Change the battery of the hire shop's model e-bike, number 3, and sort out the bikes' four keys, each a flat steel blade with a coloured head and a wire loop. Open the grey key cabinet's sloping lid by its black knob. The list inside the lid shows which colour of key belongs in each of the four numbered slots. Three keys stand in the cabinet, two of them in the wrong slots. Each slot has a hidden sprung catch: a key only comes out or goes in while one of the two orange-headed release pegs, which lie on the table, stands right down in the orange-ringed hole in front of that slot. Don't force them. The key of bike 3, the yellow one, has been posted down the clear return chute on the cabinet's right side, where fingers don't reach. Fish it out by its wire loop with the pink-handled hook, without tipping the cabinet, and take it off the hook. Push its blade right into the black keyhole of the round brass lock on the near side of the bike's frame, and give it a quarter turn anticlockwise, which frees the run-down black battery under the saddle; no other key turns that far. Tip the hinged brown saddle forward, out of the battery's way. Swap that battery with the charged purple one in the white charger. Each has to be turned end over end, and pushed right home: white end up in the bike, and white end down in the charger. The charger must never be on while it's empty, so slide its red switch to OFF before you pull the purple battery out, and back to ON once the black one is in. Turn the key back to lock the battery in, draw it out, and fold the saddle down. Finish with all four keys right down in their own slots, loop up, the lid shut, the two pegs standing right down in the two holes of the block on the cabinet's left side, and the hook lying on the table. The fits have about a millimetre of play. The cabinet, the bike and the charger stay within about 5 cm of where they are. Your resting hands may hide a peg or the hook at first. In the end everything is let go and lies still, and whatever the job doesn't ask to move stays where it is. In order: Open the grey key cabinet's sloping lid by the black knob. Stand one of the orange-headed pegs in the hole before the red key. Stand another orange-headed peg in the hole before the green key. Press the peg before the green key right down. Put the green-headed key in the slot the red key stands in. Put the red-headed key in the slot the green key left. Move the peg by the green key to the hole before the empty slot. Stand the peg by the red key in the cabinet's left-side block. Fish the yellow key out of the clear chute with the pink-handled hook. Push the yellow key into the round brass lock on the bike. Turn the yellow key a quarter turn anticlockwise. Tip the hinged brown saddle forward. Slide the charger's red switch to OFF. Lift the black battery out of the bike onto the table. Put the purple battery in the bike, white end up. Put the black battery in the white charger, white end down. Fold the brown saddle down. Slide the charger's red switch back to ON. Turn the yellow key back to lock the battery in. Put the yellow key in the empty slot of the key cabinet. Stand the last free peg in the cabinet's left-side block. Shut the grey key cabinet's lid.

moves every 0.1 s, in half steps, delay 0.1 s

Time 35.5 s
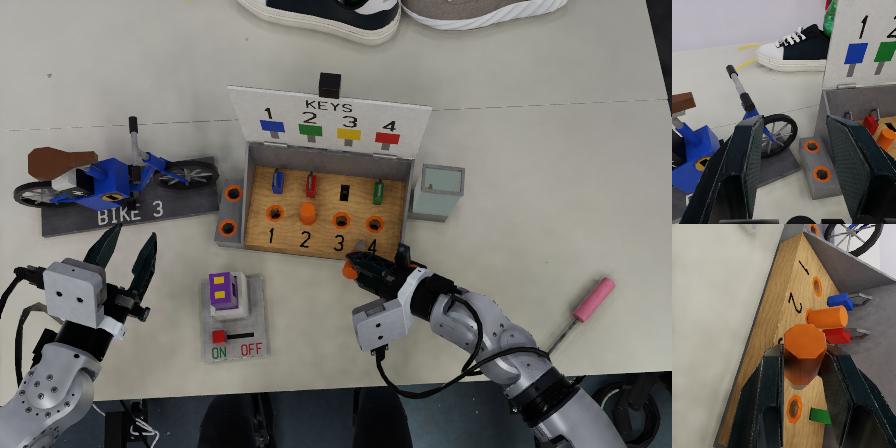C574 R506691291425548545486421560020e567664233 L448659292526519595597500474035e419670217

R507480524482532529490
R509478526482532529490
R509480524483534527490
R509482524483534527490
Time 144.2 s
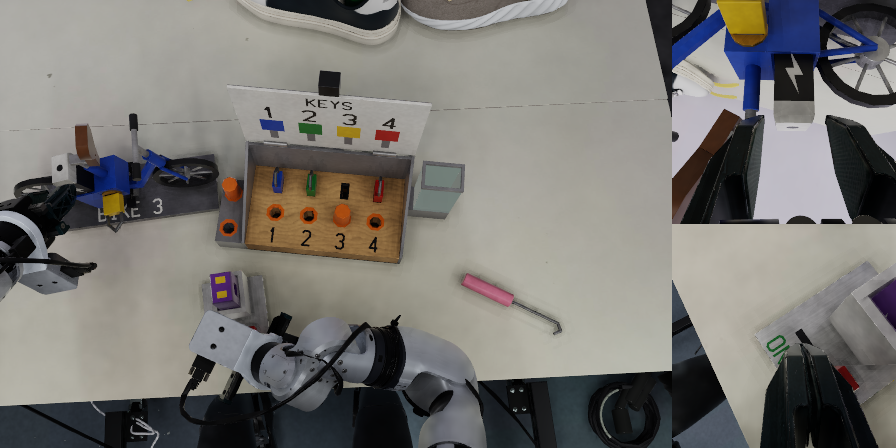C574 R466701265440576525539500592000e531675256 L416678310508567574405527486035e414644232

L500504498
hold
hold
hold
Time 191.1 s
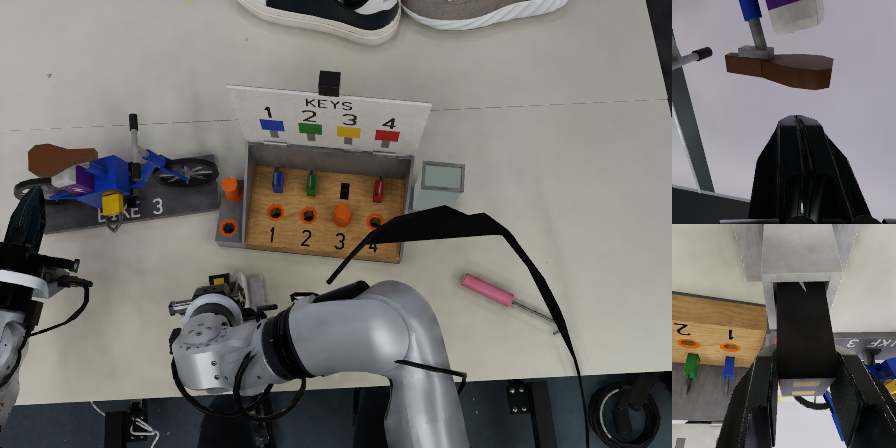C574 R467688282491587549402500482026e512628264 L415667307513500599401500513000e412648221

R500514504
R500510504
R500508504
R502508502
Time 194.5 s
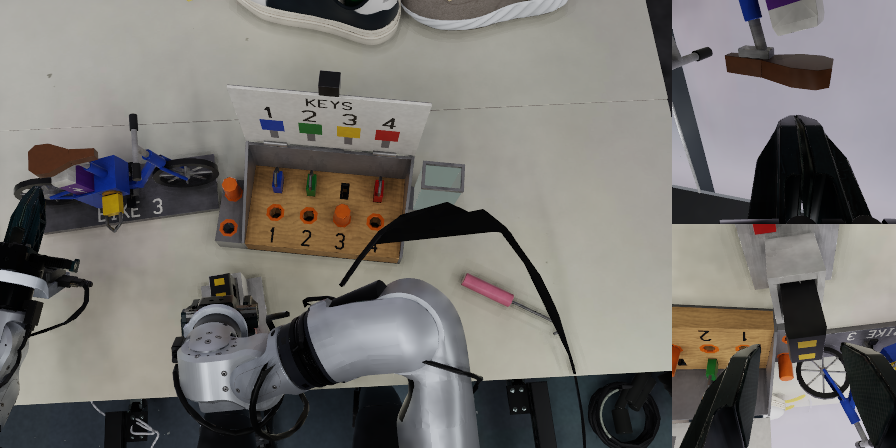C574 R469681275488591540401491492047e517625264 L415667307513500599401500513000e412649221

R512502467467524522460 L496512498499500484530
R512504469467524522460 L494526498498500468530
R512506471467522522466 L488532497496498456521
R511506473467522522485 L486528497496498454500
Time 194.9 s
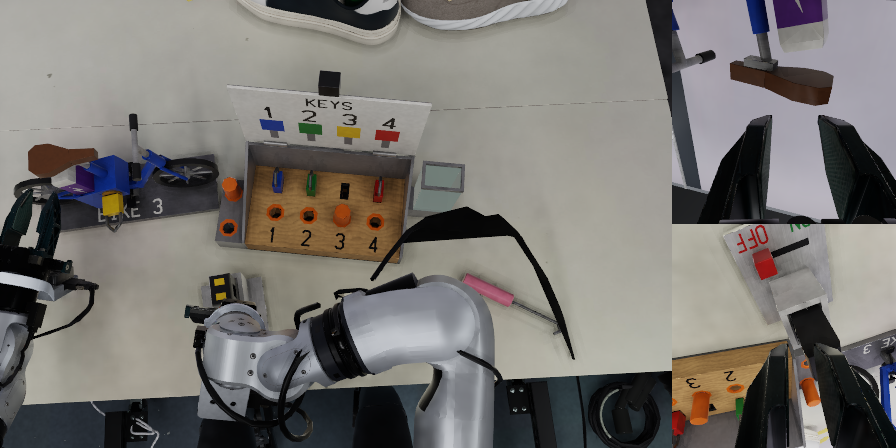C574 R473682271482595524403478511007e524628266 L415670306513500599402512513028e412651221

R509506472467522522500 L488526497496498454500
R509506472467520522500 L490526497496500454500
R511508477467522522500 L492526498496500454500
R511508479467522522500 L492526498496500454500
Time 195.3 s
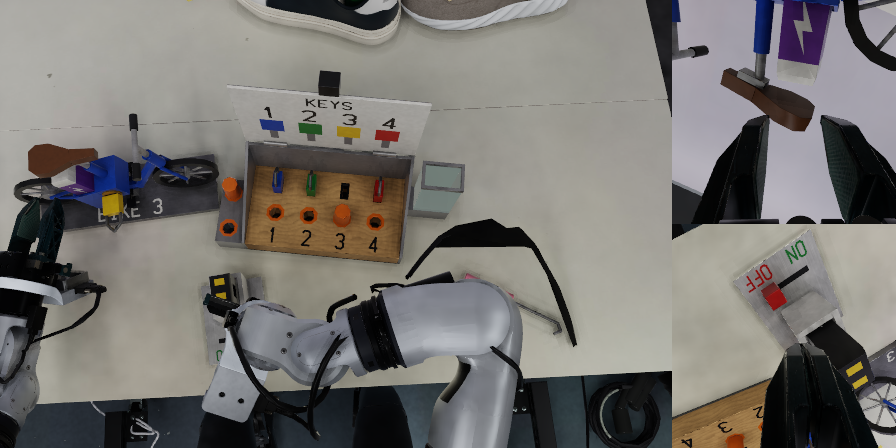C574 R475684268472595509410470532000e532634267 L413676306513500599409540512029e413655221

R509508478467520522500 L494524498496500454500
R509506480467520522500 L496524498494500454500
R507508484467518522500 L498522496494500454500
R509508486467520522500e543548484 L500522496494502454500
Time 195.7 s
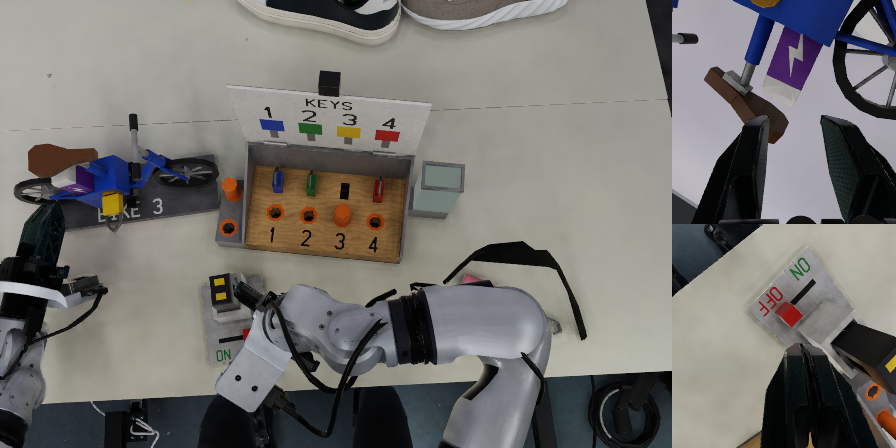C574 R479687267461592496421468552000e541641265 L413681305512500599423563510029e414659221

R505508490469520524500e541548482 L500520496496502454500
R504508496471522525500 L500520494496502454500
R504506500471520525500 L502518492496502454500
R504508500471520527500 L504518492496504454500
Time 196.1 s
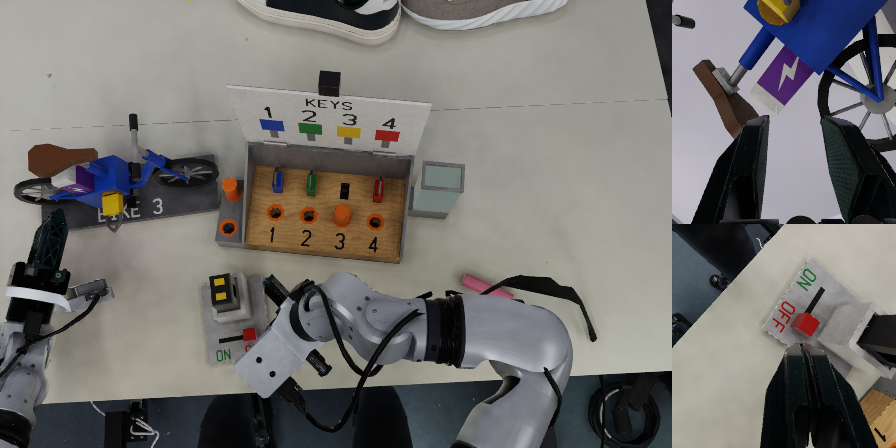C574 R481691266448584485433471569000e548649262 L413685305513499599443582508029e415661221

R502508502471522527500 L508516492496504452500
R500510502471522527500 L510516493496504452500
R500510502469522526500 L514516493496504452500
R500512504469522526500 L516514493496506452500
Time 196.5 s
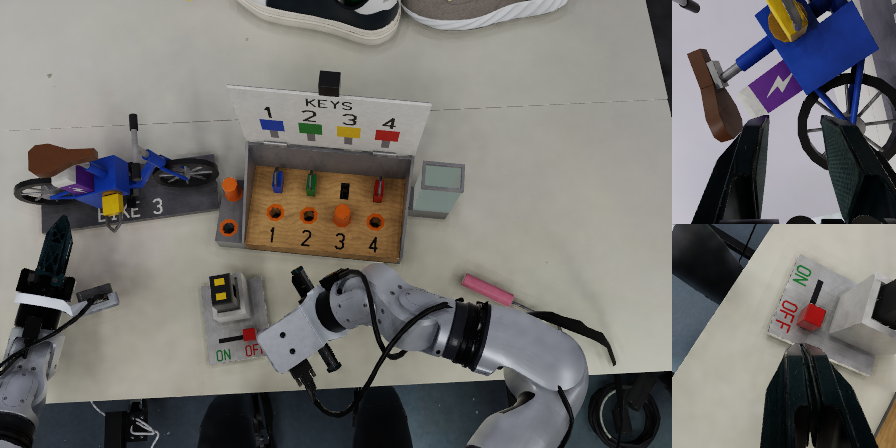C574 R483695267435573481449477583000e554655257 L415689303514498599468595506029e415663220

R498512506471522529500 L518514493498506452500
R498512508471522529500 L522514493498508452500
R496510508473522529500 L528512495498508454500
R494506506475520527500 L530506500500506460500
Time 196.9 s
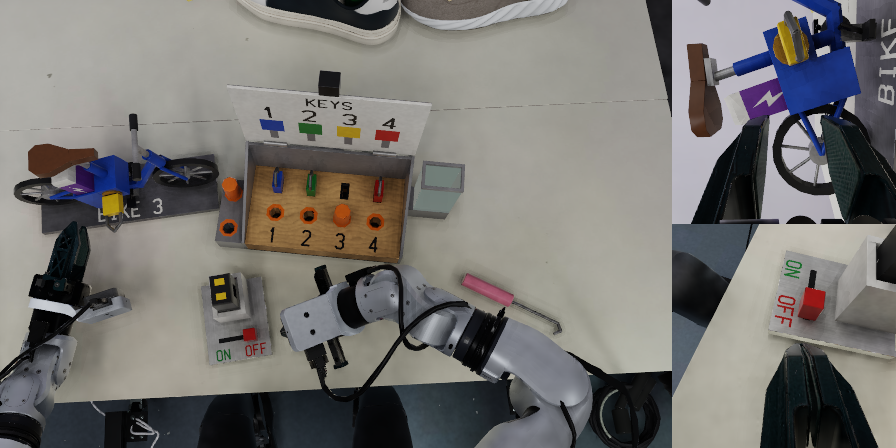C574 R485700269423560480466488593000e556661252 L419692302517496598496600505029e417666220

R492502502481514523500 L528502501502506468500
R492498502485510519500 L522500503501504476500
R492496500487508515500 L518500503501504480500
R492496498487508515500 L520500501501504480500
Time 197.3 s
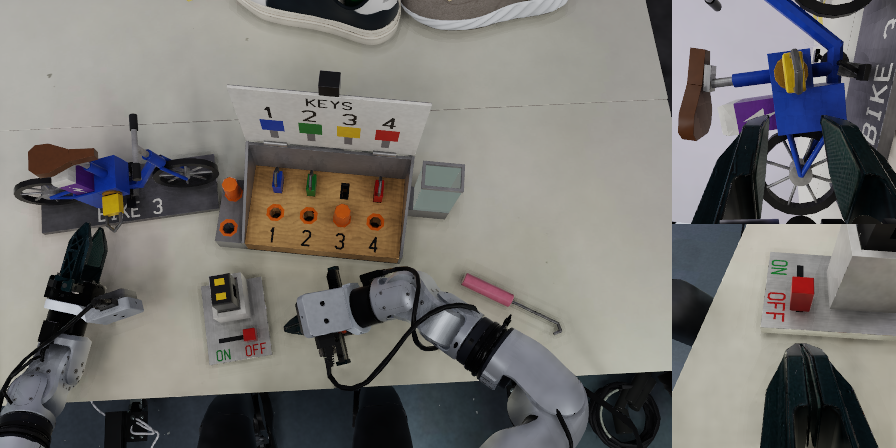C574 R485703270416551482476495597000e557665249 L423692302519493598513599505029e418668221

R490496497489508515500 L520500501501504482500
R490496497489508515500 L520500503501504482500
R490494499491506514500 L518500503501504484500
R490490497493502512500 L512500501501504490500
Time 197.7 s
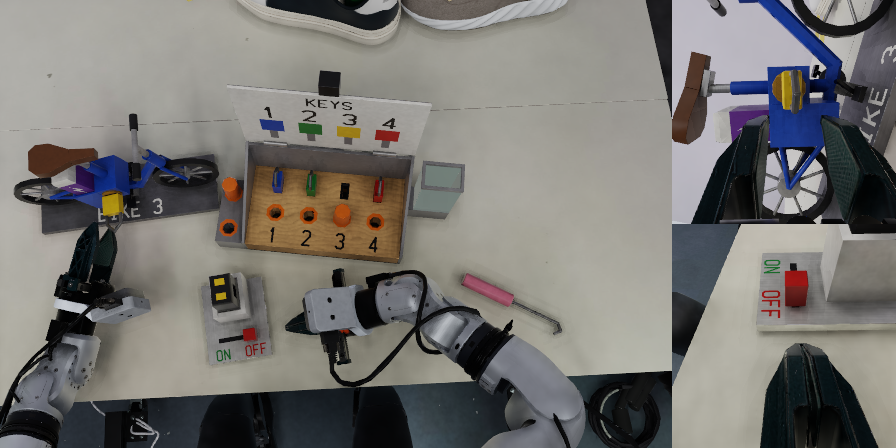C574 R486705270412545484482500598000e557667248 L426693303519490598523597505029e419669221

R490488495496500508500 L506500500
R490486494498498508500 L504500500
R490486492498498506500 L504500500
R490488492498498506500 L504502498
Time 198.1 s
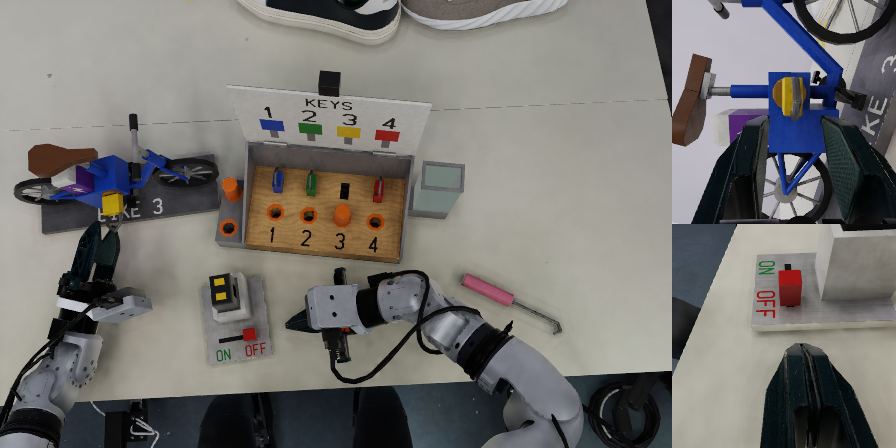C574 R486705271411544485484501599000e556668247 L427692303520489597526597505029e419670221

R492490492 L504500500
R496494496
R496496498
hold
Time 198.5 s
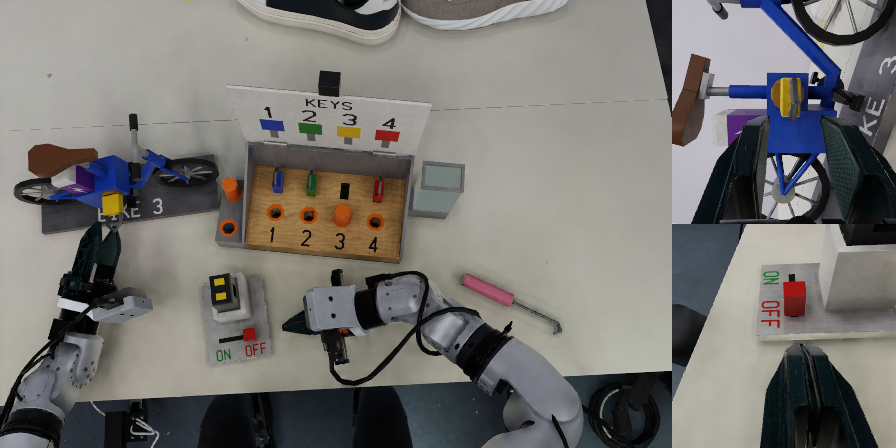C574 R485703270411542484483501599000e556668247 L427693303520490597526596505029e419670222

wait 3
R486506497 L505498514500498500500
R472510493 L508496530502498502500
R464516492502500500500 L508494540502496504500
R464522490 L506500540502494506500
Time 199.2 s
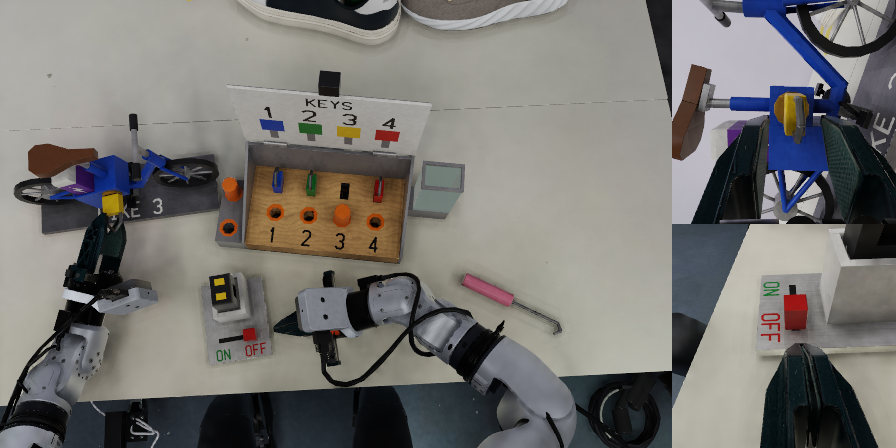C574 R481703270410540484483501599000e555669248 L429691306520488597527596506029e420671224

R468516492 L501504524500496506500
R476514495 L497506510
R476510495 L496506500498498504470
R470508490 L498502500500500502470
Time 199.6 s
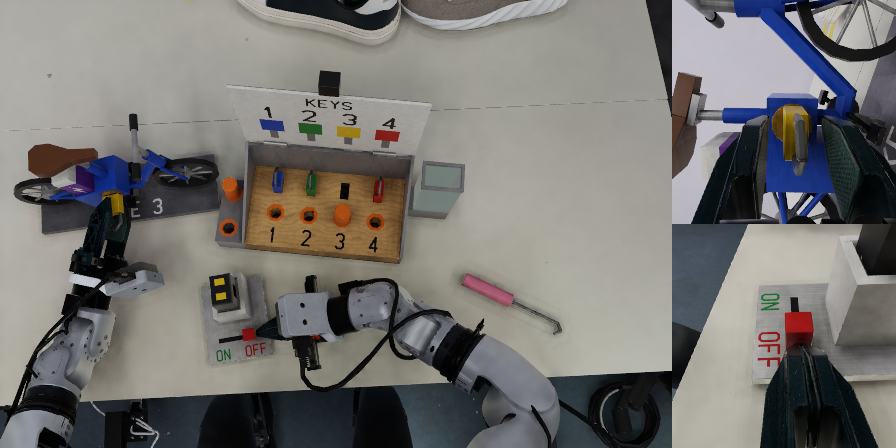C574 R475705269410540484483501599000e551672249 L430691310519488597526596507023e422672227

R465504488 L498500500500500502484
R467504488 L498502500500500502489
R467504488 L498502500500500502489
R465504488 L498502500500500502489
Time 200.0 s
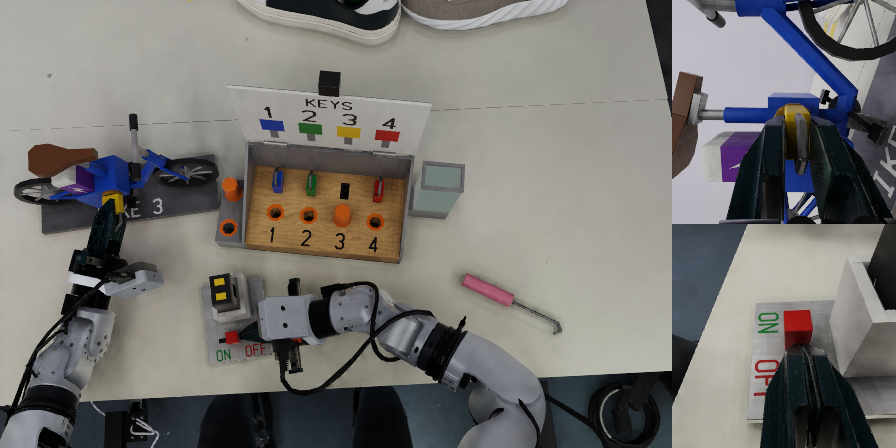C574 R469705267410541485484501599000e548673251 L429691310519487597525596508012e422672227

R478504491 L498502500497498516490
R492506496 L498502500494498532490
R510504499 L500504500492498544490
R524500501 L500502500492496546490
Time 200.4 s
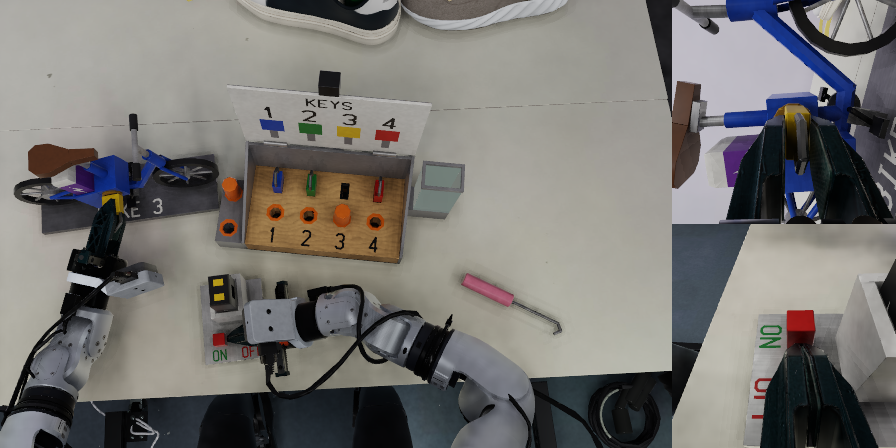C574 R466705267410541485484501599000e546673251 L429691310520491598514599506012e421671227

R544490504 L500502500492496546490
R556476507 L500504500492496546490
R536476504 L500504500494498546490
R512484499 L500502500494498546490
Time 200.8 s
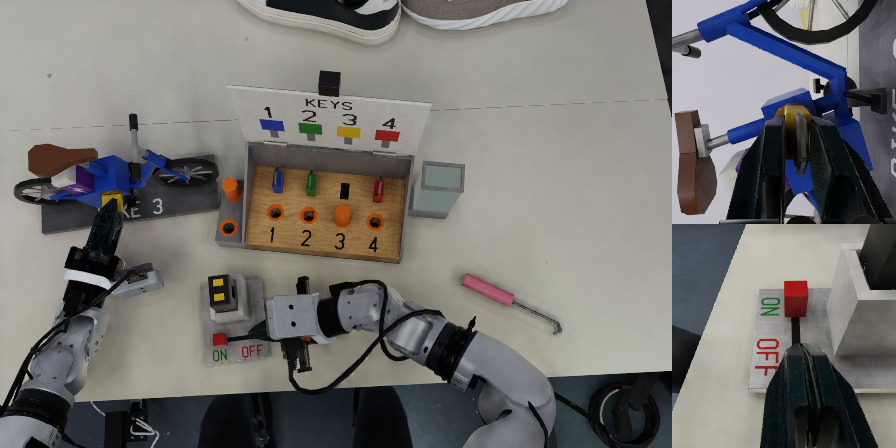C574 R474704268411542485484501599000e551671250 L429692310520501598487599501012e419668225

R498494496 L500502500492498546490
L500502500492498546490
L498502500494498546490
L498502500494498548490
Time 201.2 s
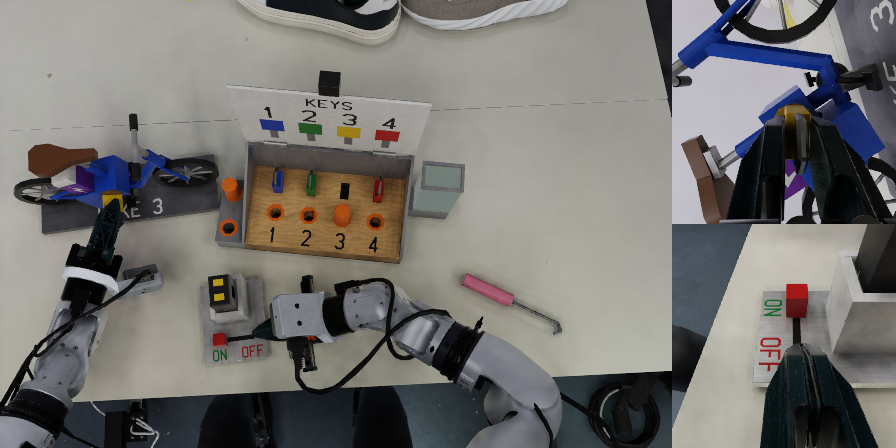C574 R475703268410541484483501599000e552670250 L429692310517511598461592497012e417665225

L498502500494496548490
L498500500494496548490
L500500500494498546490
L498500500492498546490
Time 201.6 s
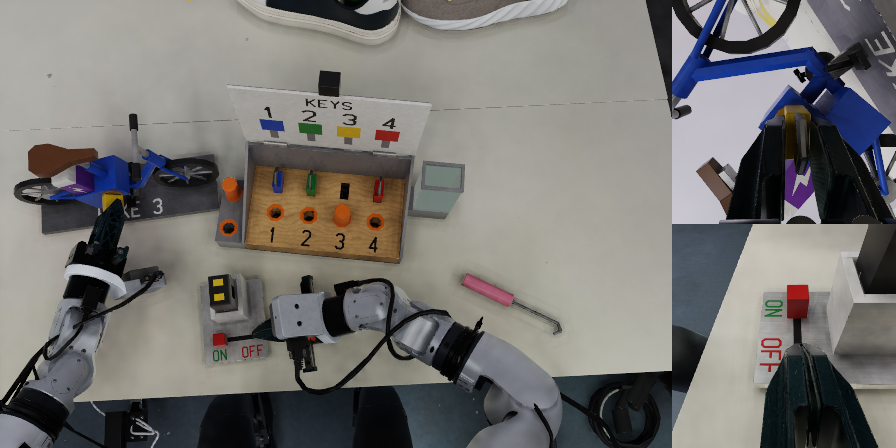C574 R475703268410541484483501599000e552670250 L429692310512519598437578493012e416663226

L500500498492498546490
L500500498494498546490
L500500500494498548490
L498500500494500548490
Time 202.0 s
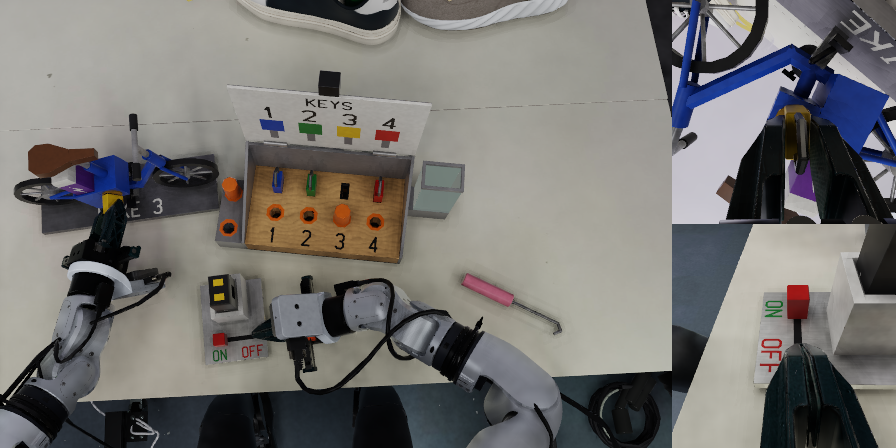C574 R475703268410541484483501599000e552670250 L428692310503526596417555488012e416661227

L498500498494500548490
L500500498494500546490
L500500498494498548490
L500500498492498548490
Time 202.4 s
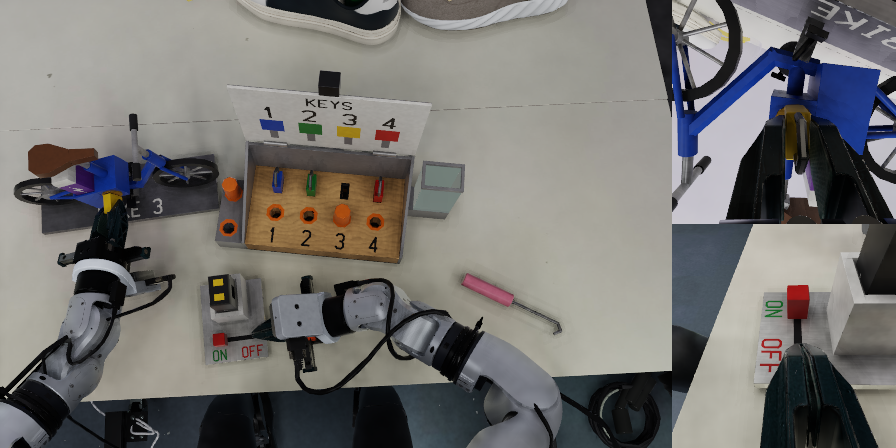C574 R475703268410541484483501599000e552670250 L428692310496530595407533485012e415659229

L500498500494500532490
L500498500497502516490
L502498500502504494490
L502498500505504480490
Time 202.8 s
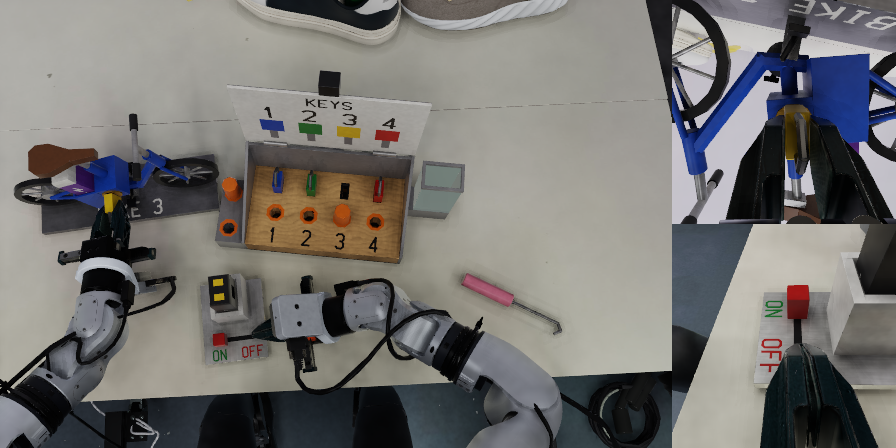C574 R475703268410541484483501599000e552670250 L428692310490532594403518484012e416659230

L500498500505502482519
L500498502503500490519
L500496502502500496514
L500492504
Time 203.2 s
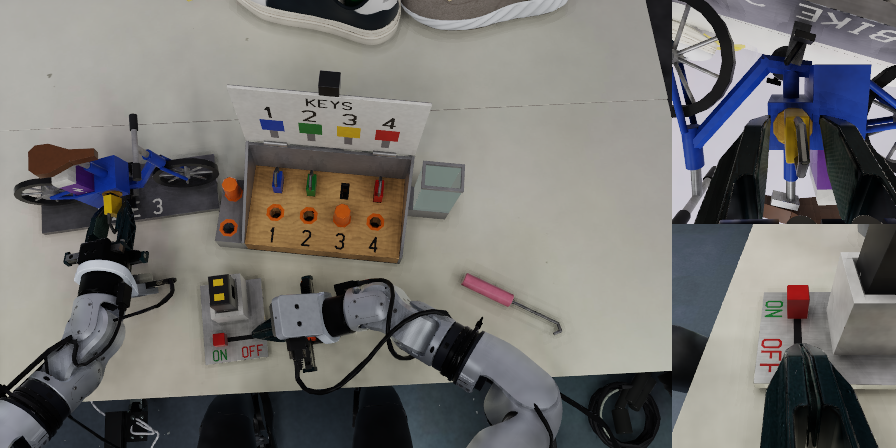C574 R475703268410541484483501599000e552670250 L428693310494531595404525485028e415659229

L500492504
L500492504
L500494502
hold
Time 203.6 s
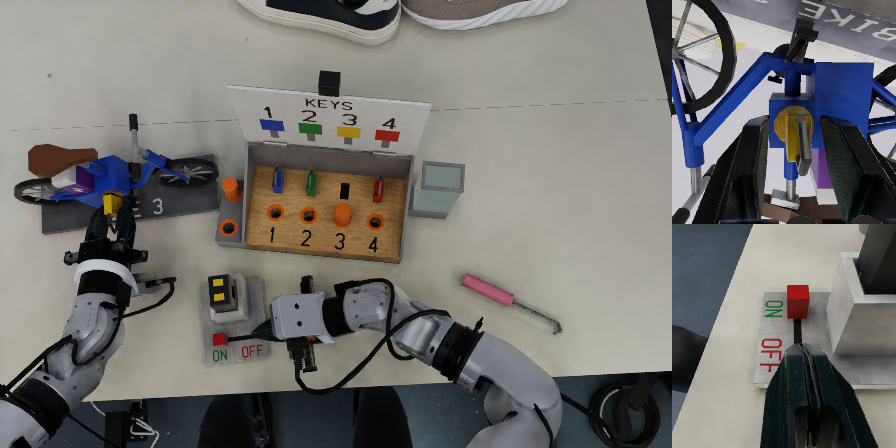C574 R475703268410541484483501599000e552670250 L428692310494531595404526485029e415659229

hold
hold
hold
L501492480496500500500
L502484462
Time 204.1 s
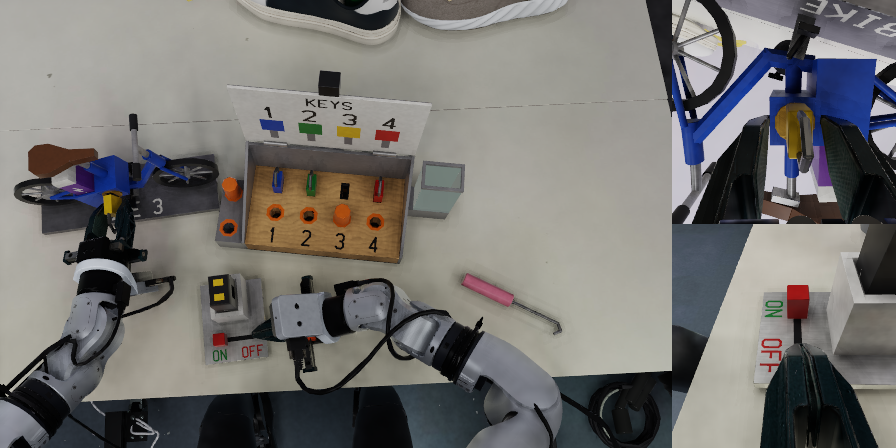C574 R475703268410541484483501599000e552670250 L428692310494531595405526485029e415658229

L502478456496502500500
L508478464
L507482472
L507488478498500498500
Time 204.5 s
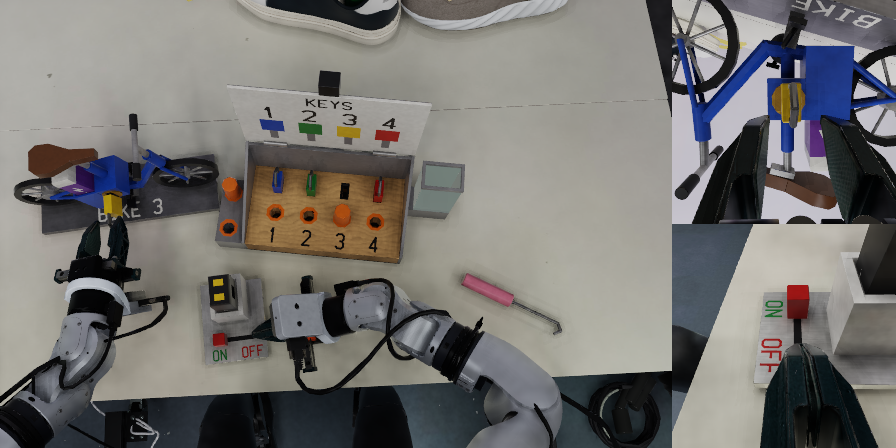C574 R475703268410541484483501599000e552670250 L428689303494533594404525485029e413653225

L503490490486504497500
L498490502476506497500
L498492506472506497500
L502506504464508492500
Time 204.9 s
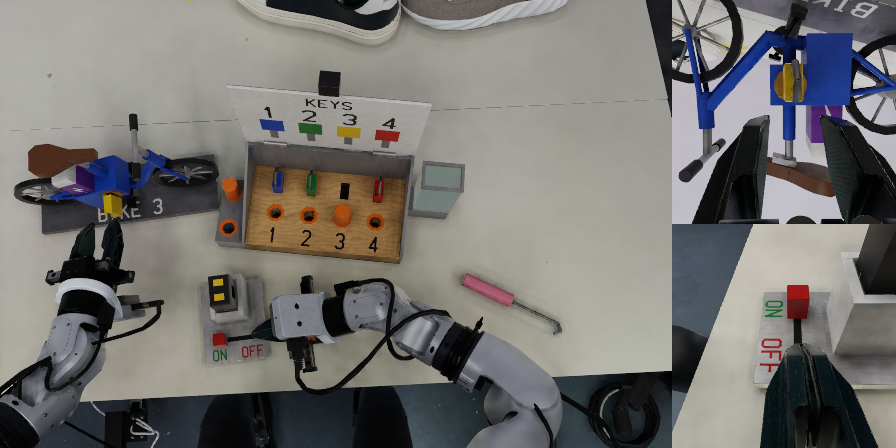C574 R475703268410541484483501599000e552670250 L427686302496539592404525485029e412647224

L500512504458510492500
L498518500454512492500
L496520496452512492500
L496518492466506494500
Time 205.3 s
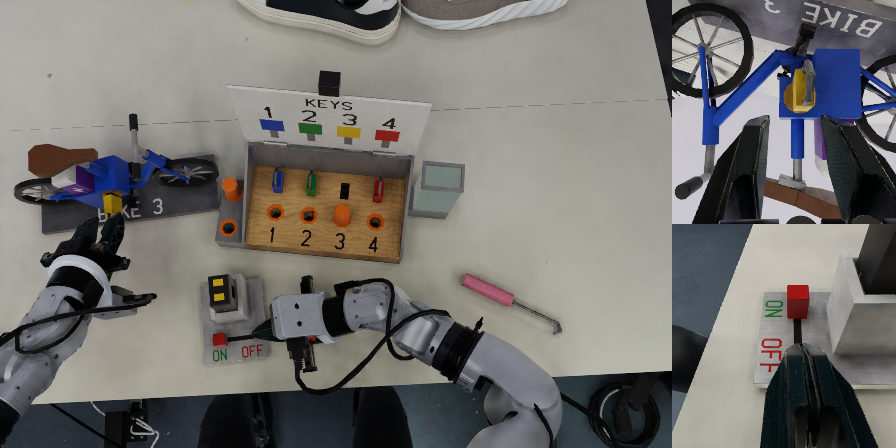C574 R475703268410541484483501599000e552670250 L429686303505558581404526487029e412643226

L496512494484502497500
L498510494494500498500
L496502498
hold
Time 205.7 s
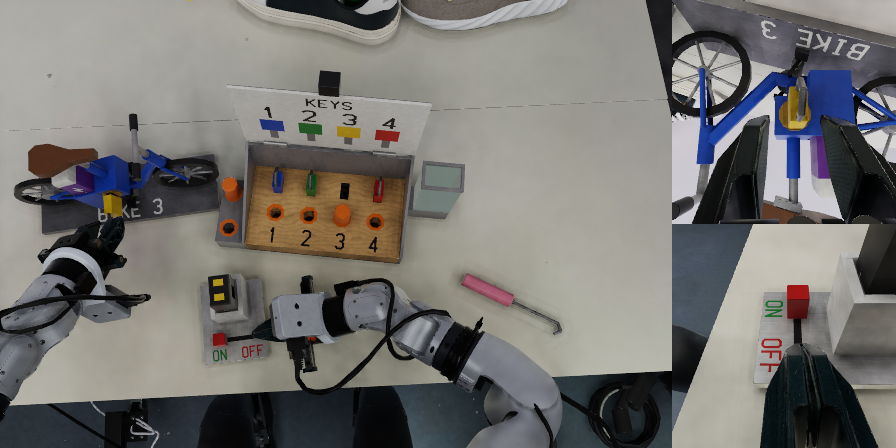C574 R475703268410541484483501599000e552670250 L428688303508566574405527486029e413643227

hold
hold
hold
hold
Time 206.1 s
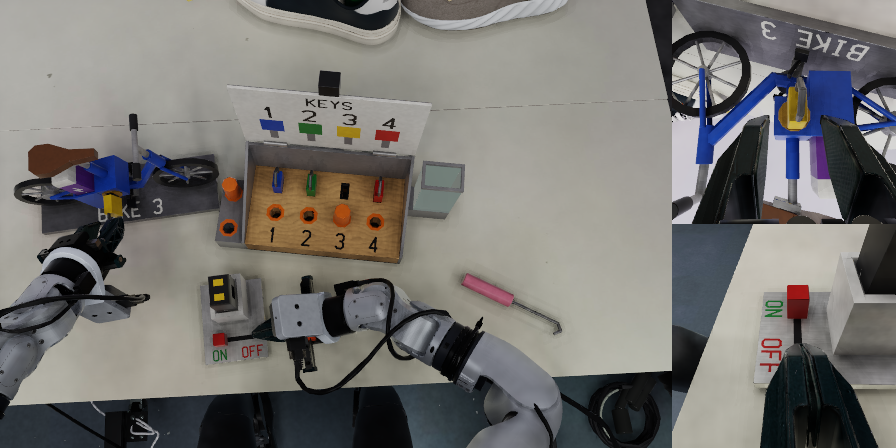C574 R475703268410541484483501599000e553670249 L428688302508567574405527486029e413643227

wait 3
R525492515500506502500 L500508508
R553484529500512502500 L499514516
R568476540500516504500 L501520520
R562468535498516506500 L499522520502502502500
R562466537498516506500 L499522520
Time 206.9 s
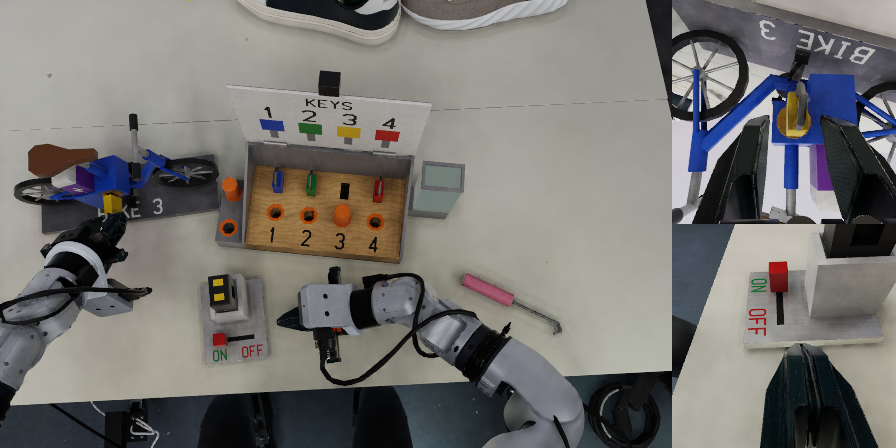C574 R484701272410542491490500599000e557667247 L428690305509566574405528486029e413645229

R564468539498518506500 L497520520502502500500
R568468541500518506500 L499514514
R570468542500520504500 L500508506
R570468542500520504500
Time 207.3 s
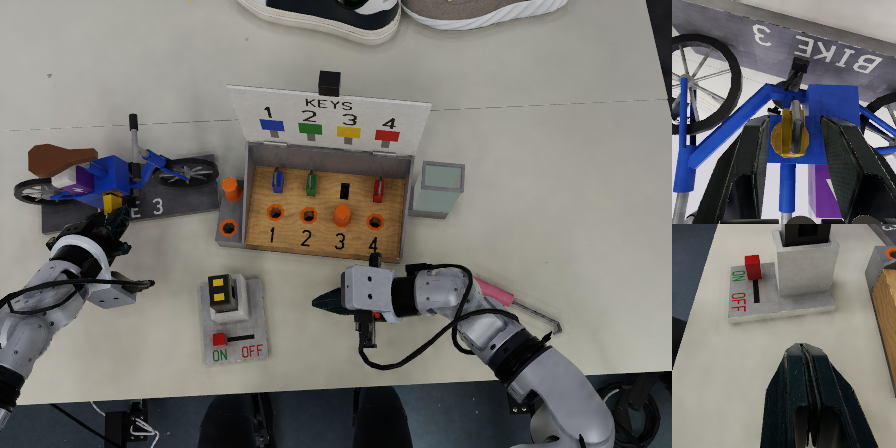C574 R496697278408540499500501600000e563662243 L428693308509566575405529486029e414648232

R572468540500520504500 L504500500500502502471
R574468540500522504500 L504500502500502502471
R574468540500522504500 L504500502500502502485
R574466540500522504500 L500502500500502502489
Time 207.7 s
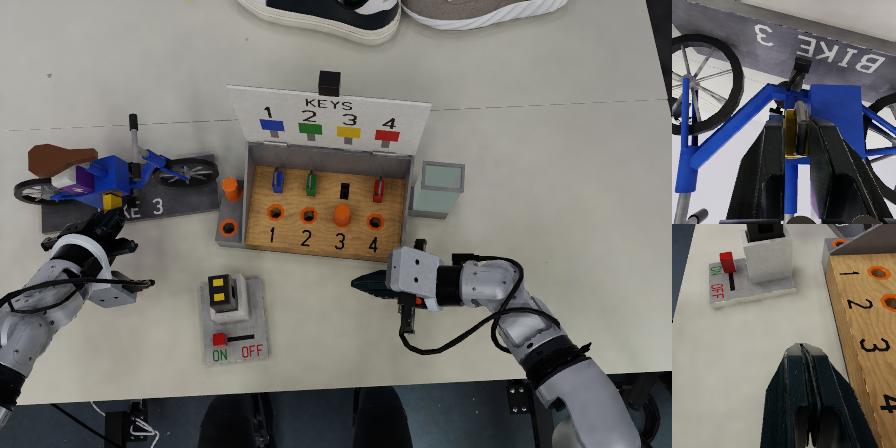C574 R508692284409540509510502599000e566658240 L428693308510566575405529487012e414648232

R576466538500522504500 L500502500500500500489
R578466538500522504500 L500502500500500500489
R580464536502524504500
R582464534502524504500
